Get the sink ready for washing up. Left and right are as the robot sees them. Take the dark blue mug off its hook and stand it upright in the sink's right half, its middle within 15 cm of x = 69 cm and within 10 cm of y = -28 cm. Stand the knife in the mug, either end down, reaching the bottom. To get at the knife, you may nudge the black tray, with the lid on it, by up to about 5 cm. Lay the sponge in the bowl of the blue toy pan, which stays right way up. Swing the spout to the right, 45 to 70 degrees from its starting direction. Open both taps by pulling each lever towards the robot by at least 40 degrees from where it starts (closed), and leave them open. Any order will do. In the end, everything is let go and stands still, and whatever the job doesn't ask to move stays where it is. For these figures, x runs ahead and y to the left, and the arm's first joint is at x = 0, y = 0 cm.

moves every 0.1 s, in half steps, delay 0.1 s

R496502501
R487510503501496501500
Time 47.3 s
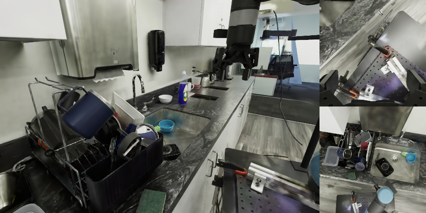C521 R562529377499600499597501523085

R470522508504490502500
R451538511505482503500
R428556513508472506500
R407572510511466506500
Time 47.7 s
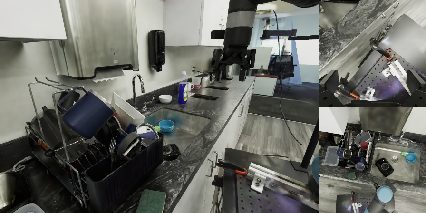C521 R559530378498600501597502526085

R388588503512458508500
R373602492514452509500
R360614478516446512500
R352624460518442514500
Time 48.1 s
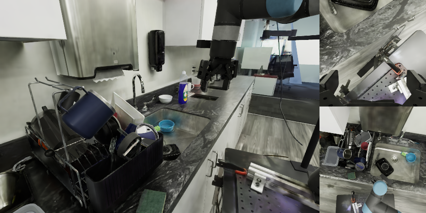C521 R547539379494600506591503541085

R348632440518440514500
R350638419519438515500
R356642398519436515500
R366642379517434517500
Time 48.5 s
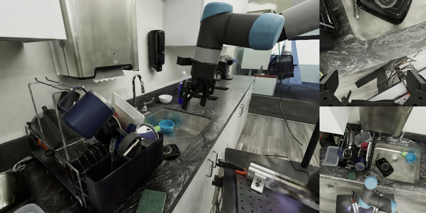C521 R528554374486598511578504562085

R379640364517434517500
R396634349517436517500
R414626343516438518500
R433616340516442518500
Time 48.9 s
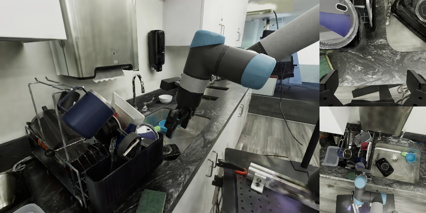C521 R513570359475596513558504581085

R450606344515446516500
R465594352512450516500
R478582364509456513500
R489568382508462512500
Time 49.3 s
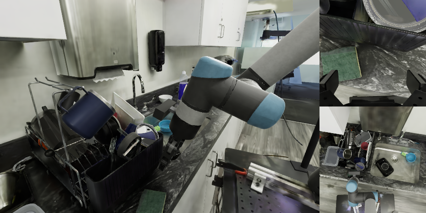C521 R505582341465593513538502592085

R497554404508468509500
R503540428505478506500
R504528451503484503500
R506518471501492501500
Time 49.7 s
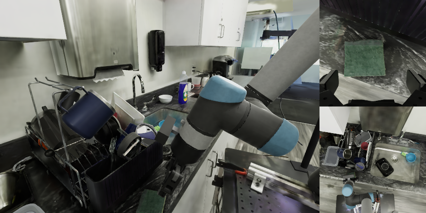C521 R503589329459591510525500597085

R504512483
R505508490
R505508493
R506506495
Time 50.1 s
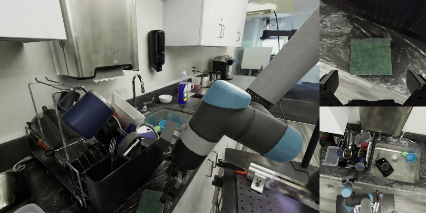C521 R503590327458590510523500597085

R504506496
R503504497
hold
hold
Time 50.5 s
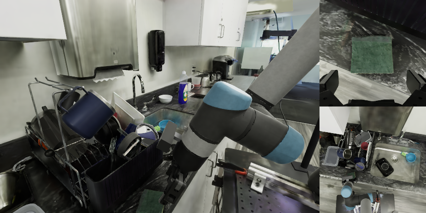C521 R504590327458590510523500597085

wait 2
R491514502
R473540505
R466554506
R468548507
R476534506
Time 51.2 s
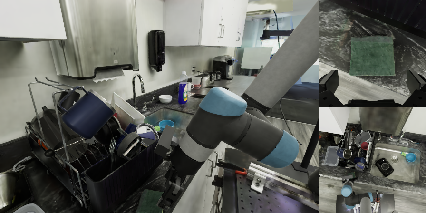C521 R502594327459591510523500597085

R484520503
R490508501
R493502501
R496498501
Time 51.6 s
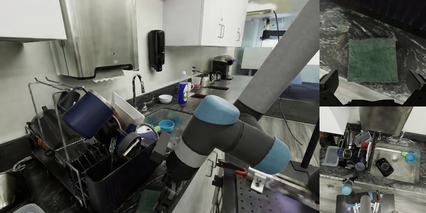C521 R500598327459591510523500597085

R497498500
R499496501
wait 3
R496510501
R491520502
R487530503500502500500
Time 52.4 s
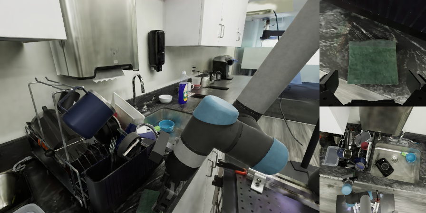C521 R499598327458590510523500597085

R487532503
R484536503
R483540505
R484538503
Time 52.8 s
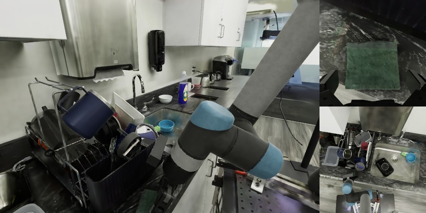C521 R498601328458590510524500597085

R484536503
R487534503
R490526501
R493518501
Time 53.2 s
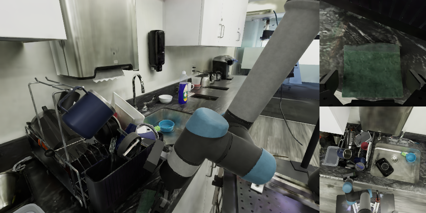C521 R496605328458590510524500597085

R497512500500502500460
R500508500500502500460
R500506500500502500460
R500504500
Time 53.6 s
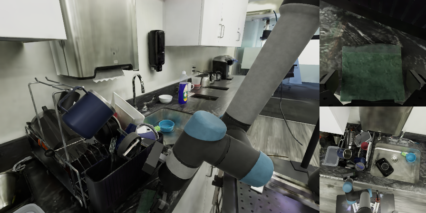C521 R495607328458590510524500597080

R500504500500500500460
R500502500500500500460
R500502500500500500460
R501500499500500500460
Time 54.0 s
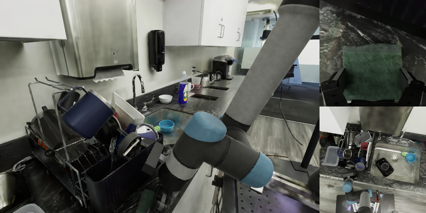C521 R495607328458590510525500597063

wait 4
R507490502
R513480502
R518470502
R522462504
R525458507
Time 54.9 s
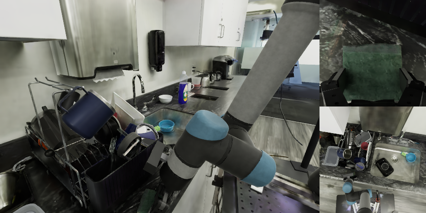C521 R496606328458590510524500597063

R525456507
R526456509
R526456509
R526456509
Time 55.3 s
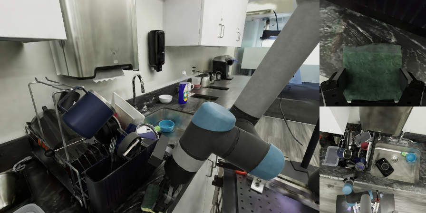C521 R500601328458590510524500597063

R521466508
R514476506
R508484506
R504490504
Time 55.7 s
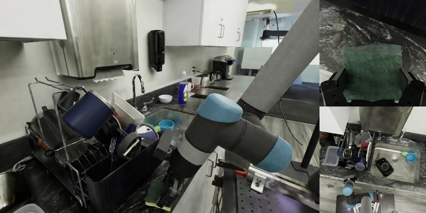C521 R502597329458590510524500597064

R501494504
R500498503
hold
hold
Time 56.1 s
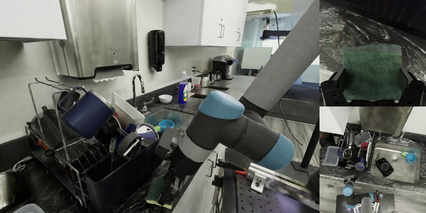C521 R503596329458590510525500597064

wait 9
R510498523500506500490
R541498579500520497490
R588500647500540497490
R639500705499560496490
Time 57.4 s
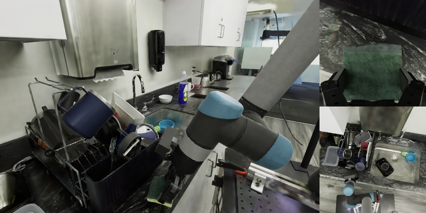C521 R504596333459590511527500596063

R624500676499552499490
R652502683499558499490
R658502662499558499490
R642502633499550499490
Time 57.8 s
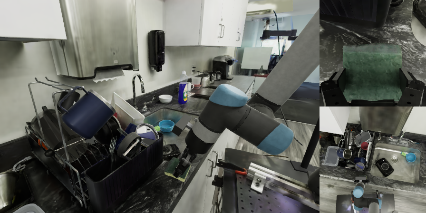C521 R519596355464591520548500588063

R606502593499538499490
R570500555499524499490
R538500528500512500490
R520498514500506500490
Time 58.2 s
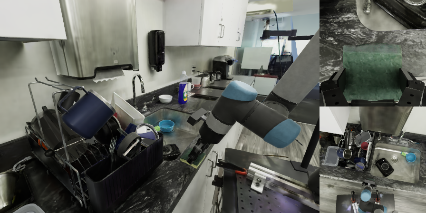C521 R533597368468591525562500578063

R511498506
R505498503
R504498502
hold
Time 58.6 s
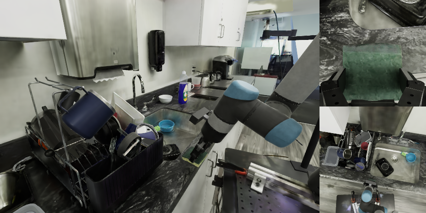C521 R534597369469591526564500577064

hold
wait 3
R494500505
R482500524
R464500556500504500490
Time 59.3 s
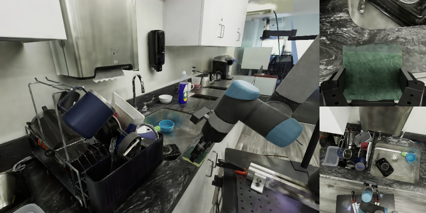C521 R535597369469591526564500577064

R441502596
R422506638499508499490
R406510680499510499490
R396516721499512499490
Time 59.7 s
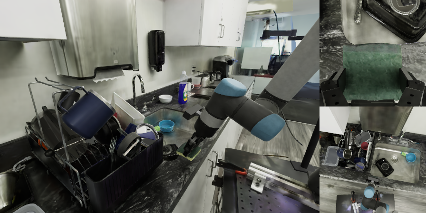C521 R528596379469591526565500576064

R394524754499514499490
R418522706500512500490
R424528728500512500490
R433538747500514500490
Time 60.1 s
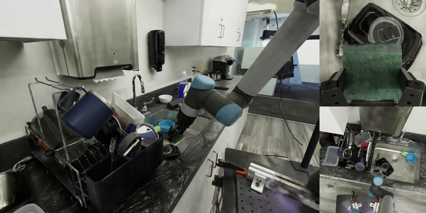C521 R516598405471592528569500572064

R450532700499512499490
R455542730499512499490
R467552752499514499490
R477544705499510499490
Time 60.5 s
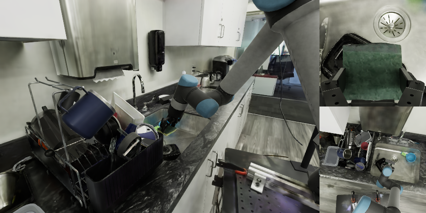C521 R509602432472592529573500569064

R486554729499512499490
R500562741499512499490
R512572760499514499490
R515560706500512500490
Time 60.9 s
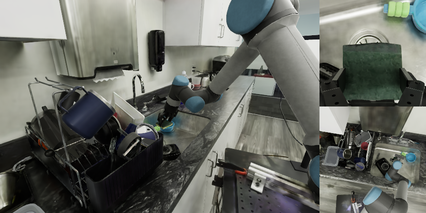C521 R507607459474592530576500565064

R526564704500512500490
R534566692500512500490
R541568688500510500490
R545566674499510499490
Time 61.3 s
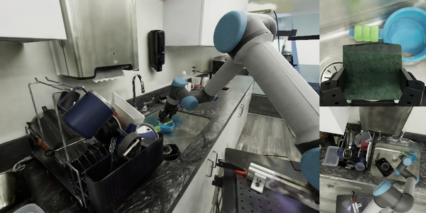C521 R509614485476592532579500561063

R542558647499508499490
R535546608499506499490
R524534569
R515522541
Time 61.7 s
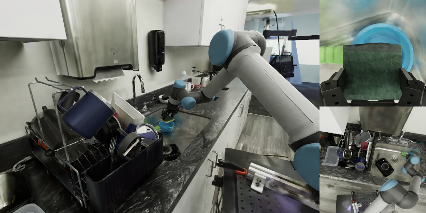C521 R514620503477592532581500559063

R507516520
R504512510
R504510504
R503508503
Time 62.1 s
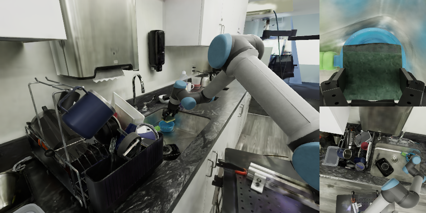C521 R515622507477592532581500558063

R501508501
R500506500
hold
hold
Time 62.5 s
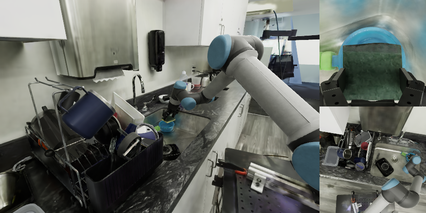C521 R516623507478592532581500558063

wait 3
R496508504
R494518508
R489530512
R486536515
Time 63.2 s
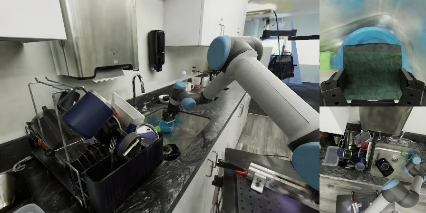C521 R515624507478592532582500558063

R485540516
R483542517
R484538515
R485534513
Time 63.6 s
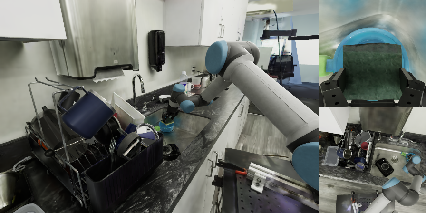C521 R514629510478592532582500558063

R485532510
R488524508
R490516504
R491508502501500501519
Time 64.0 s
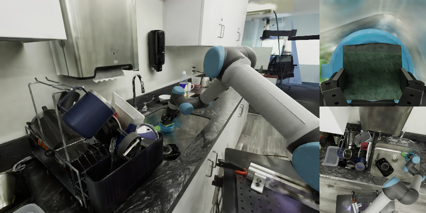C521 R513633511478592532582500558063

R494504500501500501519
R494502500500500500519
R496500498500500500519
R496500498500500500518
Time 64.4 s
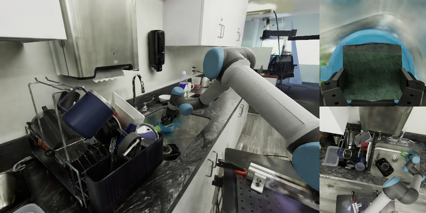C521 R513633511477592532582500558071

R496500498500500500505
hold
hold
hold
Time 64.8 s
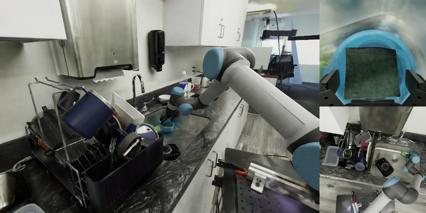C521 R512633511477592532582500558082

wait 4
R504488496
R506478492
R509468489
R511456488
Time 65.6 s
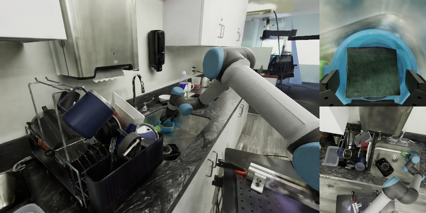C521 R512633511477592532582500558082

R512450487
R514446485
R515446487
R513450488
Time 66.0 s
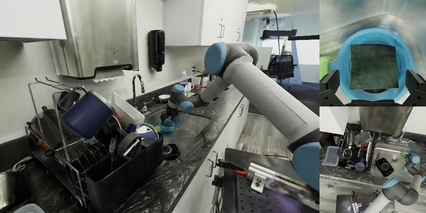C521 R513628509478592532582500558082

R512462492
R509472498
R508480501
R507486502
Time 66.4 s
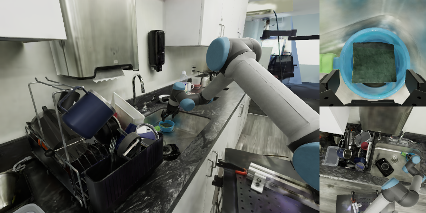C521 R514625507478592532582500558082

R505488503
R505490503
R505490503
R503492503
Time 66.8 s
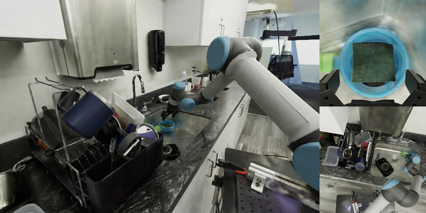C521 R515624507478592532582500558082

R501496501
hold
hold
hold
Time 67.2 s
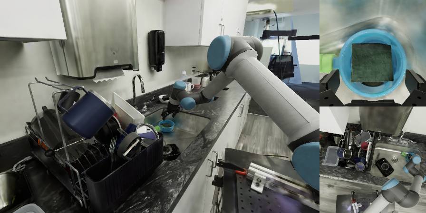C521 R515623508477592532582500558082

hold
R433412533517488517500
R314230574551466546500
R317234571550466544500
R344270556543470539500
R341244537546468540500
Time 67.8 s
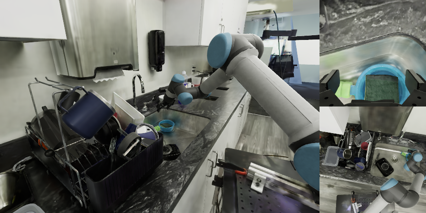C521 R501604514464584541576502564082

R387312520534476529500
R414360512526482520500
R446410505516488512500
R469450501508494506500
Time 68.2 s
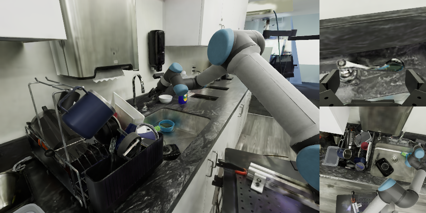C521 R487581518449572548569501572082

R483474499505496503500
R487484498
R492490497
R496496498
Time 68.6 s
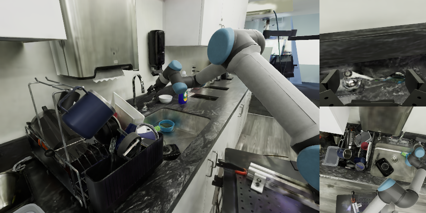C521 R485576518447569549568500573082

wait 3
R503504500
R503504500
R503504500
R503504500
R503504500
hold
R493506507
R482510513
R473512521
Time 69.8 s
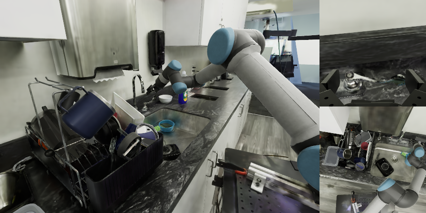C521 R484576518447569549568500574082

R466518525
R469516519
R471524518
R472530520
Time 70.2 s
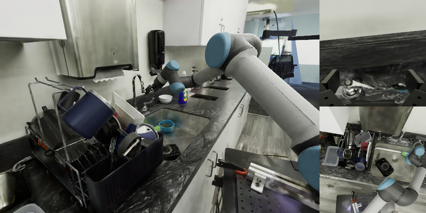C521 R481576521447569549568500574082

R475532517
R473536518
R473540518
R475538517
